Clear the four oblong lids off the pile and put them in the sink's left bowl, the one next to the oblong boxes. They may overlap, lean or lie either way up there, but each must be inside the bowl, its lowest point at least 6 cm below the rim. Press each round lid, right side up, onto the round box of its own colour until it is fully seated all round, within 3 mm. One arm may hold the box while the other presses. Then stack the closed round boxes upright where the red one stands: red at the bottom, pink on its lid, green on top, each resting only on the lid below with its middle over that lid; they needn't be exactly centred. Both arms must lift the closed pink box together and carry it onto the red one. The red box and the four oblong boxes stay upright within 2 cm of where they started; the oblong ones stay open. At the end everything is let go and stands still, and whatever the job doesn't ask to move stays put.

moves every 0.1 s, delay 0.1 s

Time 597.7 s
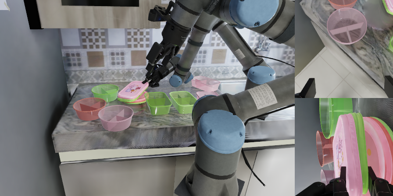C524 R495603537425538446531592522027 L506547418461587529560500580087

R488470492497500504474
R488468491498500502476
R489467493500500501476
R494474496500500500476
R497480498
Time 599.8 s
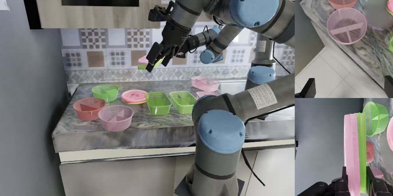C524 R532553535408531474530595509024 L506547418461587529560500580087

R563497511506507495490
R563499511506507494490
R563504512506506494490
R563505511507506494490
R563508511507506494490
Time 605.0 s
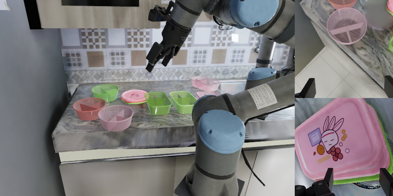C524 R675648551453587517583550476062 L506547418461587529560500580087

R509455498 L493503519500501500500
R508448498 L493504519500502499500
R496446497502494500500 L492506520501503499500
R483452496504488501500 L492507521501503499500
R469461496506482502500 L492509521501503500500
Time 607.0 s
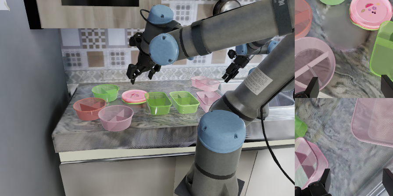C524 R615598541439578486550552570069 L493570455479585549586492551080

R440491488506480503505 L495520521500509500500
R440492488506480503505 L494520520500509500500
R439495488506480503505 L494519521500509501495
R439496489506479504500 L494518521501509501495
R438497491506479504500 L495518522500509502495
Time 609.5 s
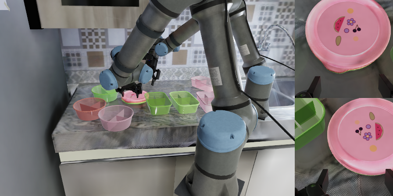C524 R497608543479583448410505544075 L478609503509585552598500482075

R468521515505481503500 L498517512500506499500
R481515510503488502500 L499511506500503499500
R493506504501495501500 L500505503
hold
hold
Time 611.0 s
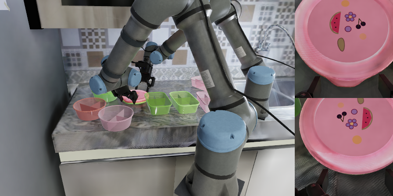C524 R491620545478585452409500542075 L475620509522585548591500459075

R499502495 L502501505
R500502496 L501501503
R500501496 L501500502
R500501496
R500501496
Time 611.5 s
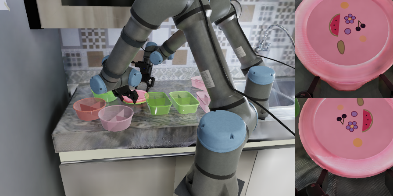C524 R490620545478585452409500542075 L475620510522585548591499459076

R500501496
R500501496
R500501496
R500501496
R500491496 L501489501
R499480496 L501479501
R497469496499499501500 L499467501
R495465496 L497464501
R490464486 L491463492
R485464478498500501500 L485464483
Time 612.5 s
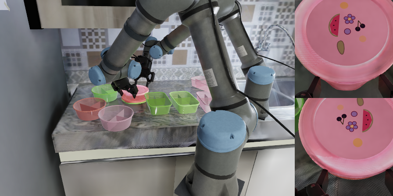C524 R490610544478585452409500542075 L475610509522585547591499459076

R481475461 L482474466502500500500
R481486451 L482484457
R483495442 L485493448
R485497442 L486495447
R487498440 L488496446
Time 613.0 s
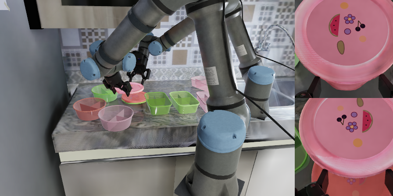C524 R482602526477584451409500542075 L467602491522585548591499459076

R488498441 L489497446502500499500
R489498441 L490497446
R490499441 L491498447
R491500442499499500500 L492498448
R492500443 L493499449
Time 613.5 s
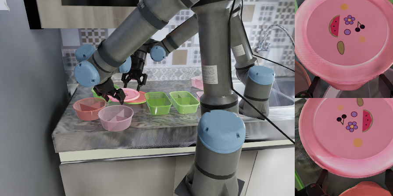C524 R478601500477584451409500542075 L462601466523584549591499459076

R492500446498499501500 L494500451
R493501448 L494501453
R493503453 L494503458501500500500
R494505457 L495504463
R496505474 L497503479
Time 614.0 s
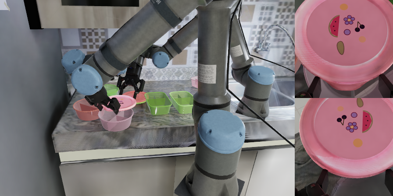C524 R474602478477583450409500542075 L459602444523584550591499459076

R499502487 L500501492
R500501496
R500500496 L501499502
R500499496 L501499502
R500499496 L501499502
R500499496 L501499502
R500499496 L501499502
R499501492 L499501497
R497502488 L498503493
R496505485 L497507490
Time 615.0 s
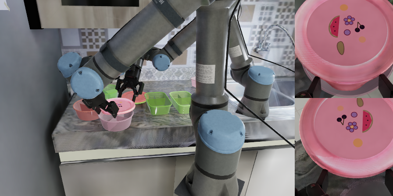C524 R474603473477583450409500542075 L459603439523584550591500459076

R496507485 L497509490
R497509488 L498511493
R498509491 L499510496
R499509494 L500510500
R500509495 L501509501
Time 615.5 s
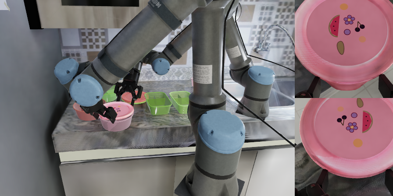C524 R472607470477583450409500542075 L457607435523584550591500459076

R500508496 L501508501
R501507496 L501507501
R501505496 L501505501
R501505496 L502504501
R500503496 L501502501
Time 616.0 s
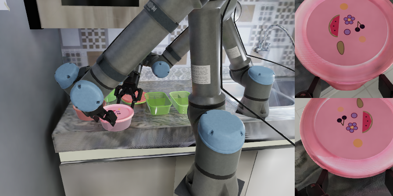C524 R472610470477583450409500542075 L457610435523584550591500459076

R500502496 L501502501
R501501496 L502501501
R501501496 L502500502
R501501496 L502500502
R501501496 L501500502
R501501496 L501500501
R501501496 L501500501
R502500499 L500500498
R504500502 L499499496
R504494504 L498493494
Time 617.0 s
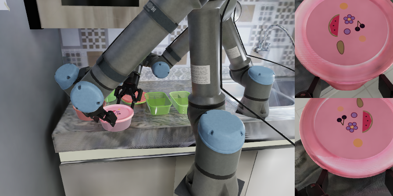C524 R472610469477583449409500541075 L457611435523584550591500459075

R503487506 L497486494
R502480505 L497480495
R501477504 L498478497
R501483521 L503477515498500500500
R502490539 L507476532495500500500
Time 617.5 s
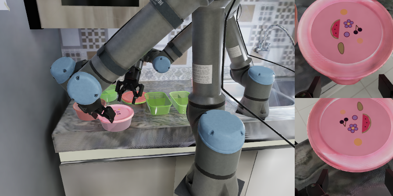C524 R474604472477583449409500541075 L456604433523583550591499459075

R503500554501501499500 L512482550492500499500
R504504555 L512488554491500499500
R505509556502501498500 L513496557492500499500
R506511557503501498500 L512500557493500499500
R508511557504501497500 L512505557495499499500
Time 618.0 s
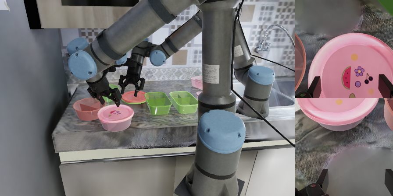C524 R475604495478584451409501542075 L461598456524588540591493460075

R510510557505501497500 L512508557495499498500
R513509557506501495500 L512512556496499499500
R515508556508501495500 L512514556496500499500
R519507555510501494500 L513517555496501502500
R522506553511500495500 L513518554495501504500
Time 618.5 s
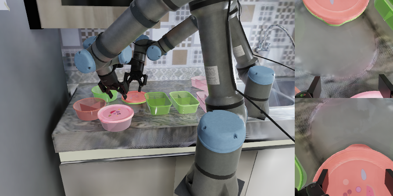C524 R481609521483590460410503544075 L466602482525590534592489461075

R523505551512500495500 L514520551494502508500
R523505550512500496500 L514521548492503510500
R521510543511500497500 L513524541492505511500
R520515538510500497500 L512527535492505511500
R512512521506500499500 L507519519495503507500
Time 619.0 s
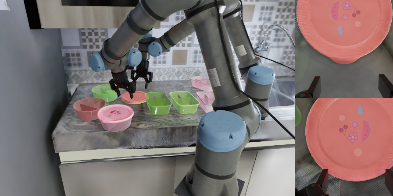C524 R490612543489597477410501544075 L472612504514596523590497458075

R505506509 L504508508498501503500
hold
hold
hold
hold
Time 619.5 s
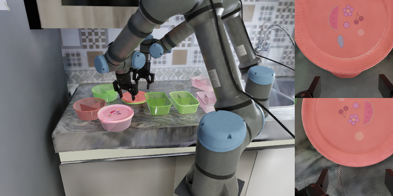C524 R493615547490598480410500544075 L473615507510597520590499456075

R499506500 L499504501
R498511500 L499509502
R498516499 L500515502
R499516498 L501516502
R499514497 L502514502
R499511497 L502510502
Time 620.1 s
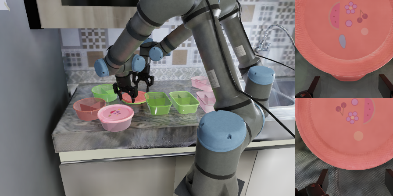C524 R492619547490598481410499544075 L473619508510597520590500456075

R499506496 L503506503
R499503495 L503504504
R498501494 L503502505
R498501495 L502501504
R499501497 L502501503
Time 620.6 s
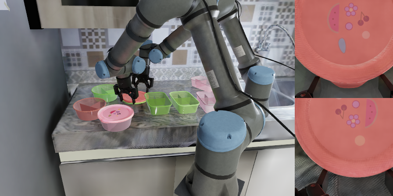C524 R491621545490598481410499544075 L474621509510597520590500456075

R499501497 L502501503
R499501497 L502501502
R499501496 L502501502
R499501496 L502501502
R499501496 L502501502
R499501496 L502501502
R499501496 L502501502
R499491496 L502491502
R498481496498500500500 L501481502501500499500
R494470496496500501500 L498470502503500499500
R491467496495500502500 L494466502505500498500
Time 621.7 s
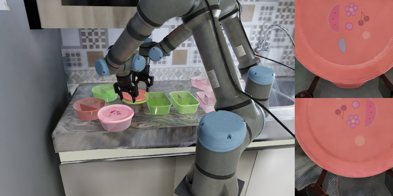C524 R491618545490597480411500545075 L473618509511597520590499456075

R482467492493499504500 L485466499507500497500
R474468489492499505500 L477468495509500496500
R464478478489499506500 L467477485509500496500
R460488471488500506500 L463485478509500496500
R461496459488500505500 L464493466506500497500
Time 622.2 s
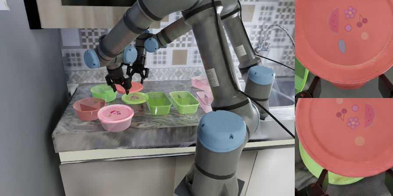C524 R481605541484593468410500544075 L464605505515594531590500456075

R465496454489500505500 L467494460505500498500
R468497449491500504500 L471495455
R468497449492500504500 L471495455
R466498451493500503500 L469496457
R464497454494499503500 L466496459
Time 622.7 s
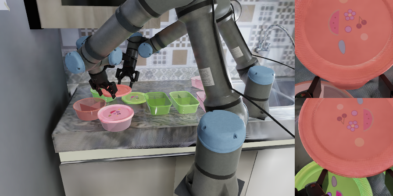C524 R465603520477586455411500545075 L449603486517592535590500456075

R461498460495499502500 L463497464
R459498463496499502500 L461497468501501499500
R459501468496500502500 L461499473502501499500
R461501470496500502500 L463502475
R466503474496500502500 L468503479502500499500
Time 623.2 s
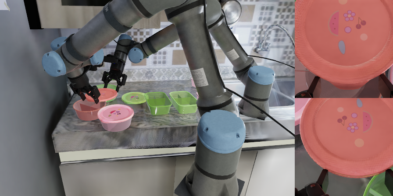C524 R448602504475582448410500544075 L431602469518591536590500456075

R469503475496500502500 L471504480502500498500
R482503484 L483503489
R492501491 L493502496
R500500498 L501501502
R500500498 L501501502
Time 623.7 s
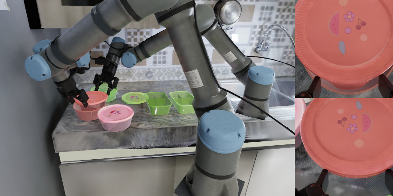C524 R439603497473579445411500545075 L422603463519590538590499456075

R500500498 L501501502
R500500498 L501501502
R500500498 L501501502
R500500498 L501501502
R498501493 L500502498
R497502489 L498504493
R495505486 L497507490
R495507486 L497509490
R496510489 L498511493
R498510492 L500511496
R499510495 L501511499
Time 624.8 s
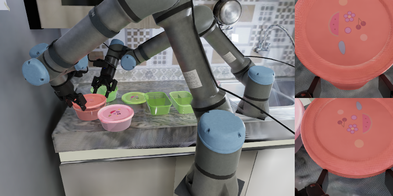C524 R437606493473579445411500545075 L421605459519590538590500456075

R500510496 L501510501
R500509497 L501509501
R500508497 L502508501
R500507497 L502507501
R500506497 L502507501
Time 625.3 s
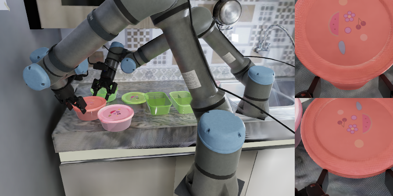C524 R437609492473579445411500545075 L421609458519590538590500456075

R500503497 L502504501
R501503497 L502503501
R500502497 L502503501
R500502497 L502502501
R500501497 L502502501
R500501497 L502502501
R500501497 L502502501
R500501497 L502502501
R502501500 L500501499
R503500503 L499501496
R504494505 L498494494
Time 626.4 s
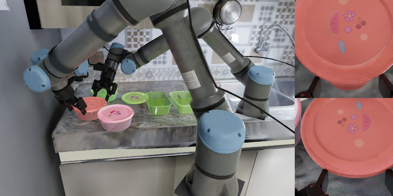C524 R437610492473579445410500545075 L421610458519590538590500456075

R503486506 L497488494
R502480504 L497480496
R502478503 L498478497
R520484504497499504482 L512477510498498503487
R539492504494499508482 L526478522497497505487
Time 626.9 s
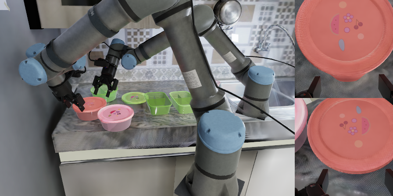C524 R439604494473579445410500544074 L420603456519590538590499456075

R553502512495499508467 L540483534496496506474
R553506519498499505483 L543487535496497506486
R549507532504499499478 L547493536498497504476
R545506539507500496492 L548494536500499502488
R540504546511501492490 L550500534504501498482
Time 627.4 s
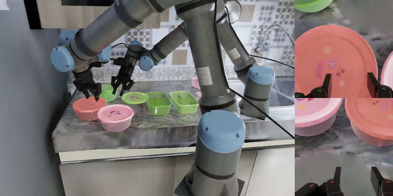C524 R461605503469576442410496543038 L438597471510593535592504461044

R538503549513501491500 L551503533507504496493
R535502551515501489500 L548512533505505495492
R534503552516501488500 L544517535502506496500
R533504551516502488500 L537524537494505500500
R532504551517502489500 L531527538488504504500
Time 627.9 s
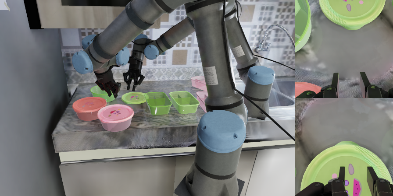C524 R478607525482590461410501544031 L459601487517591539589502455030

R532509548517502490500 L525528538483502507500
R532514546518502491500 L522528537482501508500
R529522537515502493500 L518529532483501508500
R526527530513503495500 L515530529484501508500
R515519515507502498500 L508520516491500505500
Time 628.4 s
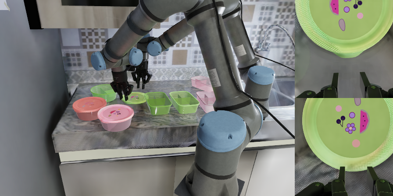C524 R491613546494599487412501547031 L469613503508599514588500452030

R507509506504501499500 L504509507496500502500
hold
hold
hold
hold
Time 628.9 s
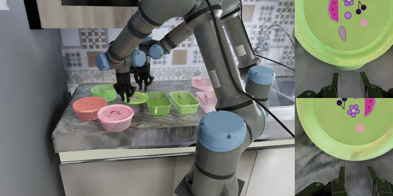C524 R494617548495600492412500548031 L471617506505600508588500452030

R499504498 L501504502
R498509498 L502508503
R497510498 L502509503
R499509499 L501508502
R500506499 L501506500
R500505499 L501505500
R500504499 L501503500
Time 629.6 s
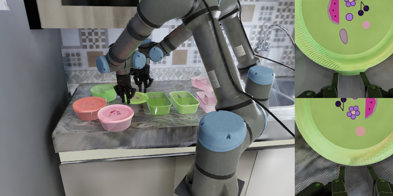C524 R493620548495600492412500548031 L471620507505600508588500452030

R500504500 L501503501
R500503500 L502502502
R500503500 L502502503
R500502500 L502501504
L502501504
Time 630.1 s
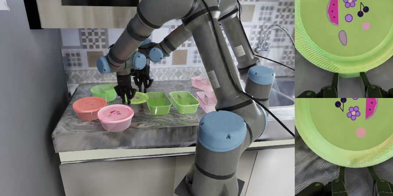C524 R493621548495600492412500548031 L471621507505600508588500452030

L503501504
L504501504
L504501503
L503501503
L503500503
